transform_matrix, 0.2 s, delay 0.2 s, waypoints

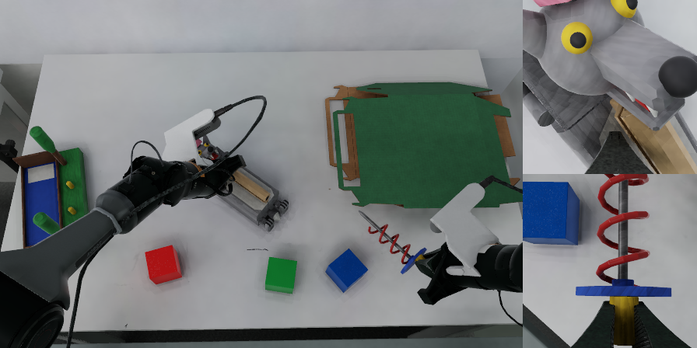R 180 -251 128, 26 32 -91, 65 -76 -8, 13. L 346 81 77, 36 -30 -88, 29 -86 41, 0. Camera 4 -3 850, 42 1 -91, 0 -100 -1
right matrix: 0.718 0.647 0.259 0.180 0.569 -0.758 0.319 -0.251 0.402 -0.082 -0.912 0.128; gripper: 0.013
left matrix: 0.887 0.291 0.360 0.346 0.405 -0.865 -0.298 0.081 0.225 0.409 -0.884 0.077; gripper: 0.000

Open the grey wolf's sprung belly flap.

right matrix: 0.761 0.622 0.185 0.161 0.539 -0.764 0.355 -0.286 0.362 -0.170 -0.916 0.098; gripper: 0.000
left matrix: 0.908 0.309 0.281 0.330 0.383 -0.886 -0.262 0.091 0.168 0.346 -0.923 0.053
